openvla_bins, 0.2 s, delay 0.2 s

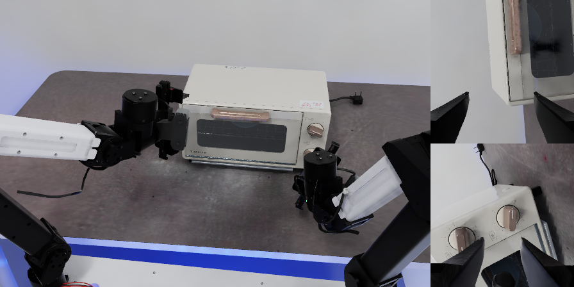R 227 43 1009, 13 -37 92, -41 83 39, 39. L -72 -73 969, 47 -35 81, -9 89 44, 70. Camera 734, 0 -81 -59

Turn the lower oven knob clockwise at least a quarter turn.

128 128 128 128 128 128 116 128 128 128 128 128 128 203
